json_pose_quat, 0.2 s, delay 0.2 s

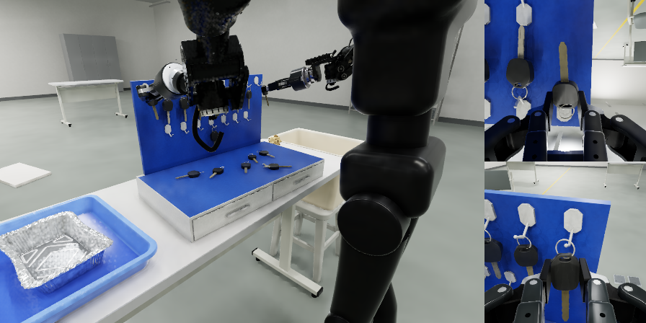R 466 -195 303, 94 18 -28, 19 -98 1, 30. L 500 259 310, 93 -10 -36, 9 100 -2, 29. Camera -186 624 410, 64 -67 -36, -72 -69 0
{"right": {"position": [0.466, -0.195, 0.303], "rotation": [0.054, -0.797, -0.079, -0.597], "gripper": 0.030}, "left": {"position": [0.500, 0.259, 0.310], "rotation": [0.565, 0.032, 0.823, -0.036], "gripper": 0.029}}

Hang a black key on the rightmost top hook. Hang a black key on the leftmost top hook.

{"right": {"position": [0.479, -0.195, 0.297], "rotation": [0.055, -0.796, -0.080, -0.597], "gripper": 0.016}, "left": {"position": [0.510, 0.257, 0.300], "rotation": [0.564, 0.031, 0.824, -0.039], "gripper": 0.013}}
